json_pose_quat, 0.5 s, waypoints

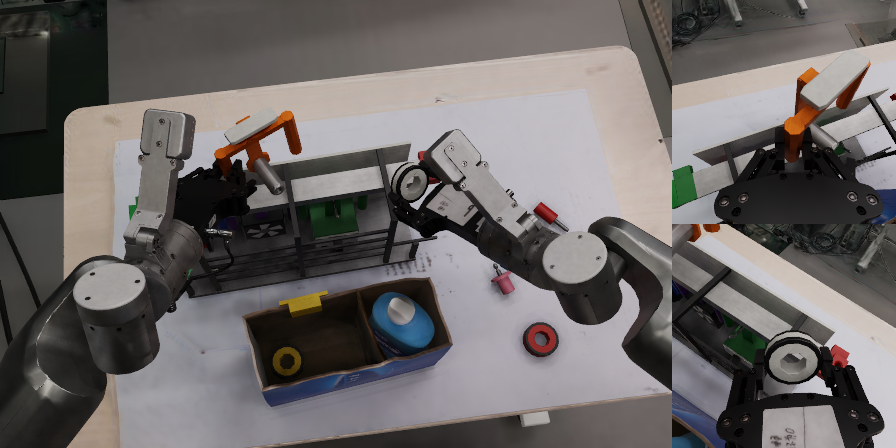R 510 -156 237, 70 47 -54, 61 -78 11, 48. L 532 64 296, 78 -34 -53, -32 -94 14, 14. Camera 175 -16 1030, 35 -5 -93, -13 -99 0
{"right": {"position": [0.510, -0.156, 0.237], "rotation": [0.110, -0.821, -0.312, -0.465], "gripper": 0.048}, "left": {"position": [0.532, 0.064, 0.296], "rotation": [0.139, 0.868, -0.107, 0.464], "gripper": 0.014}}

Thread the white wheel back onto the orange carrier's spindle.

{"right": {"position": [0.483, -0.029, 0.252], "rotation": [0.141, -0.752, -0.195, -0.613], "gripper": 0.004}, "left": {"position": [0.532, 0.064, 0.295], "gripper": 0.000}}
